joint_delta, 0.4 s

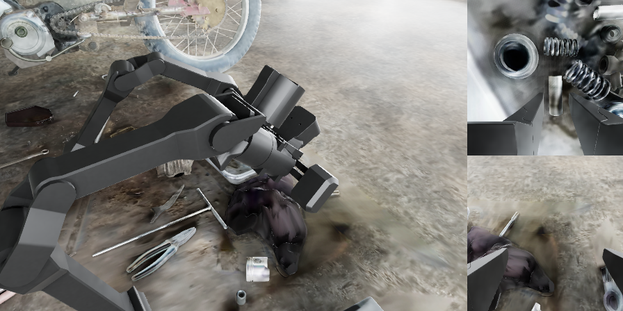R joints 1 71 75 -45 0 1, 356 -241 279, 75 2 -67, 2 -100 -1, 86. L joints -16 128 99 -60 -10 -86, 425 164 23, 8 16 -98, 94 -34 2, 23. Camera 18 -579 673, 40 69 -61, 87 -50 0

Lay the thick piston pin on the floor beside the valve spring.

R500500500500500500501 L501504497507500496485
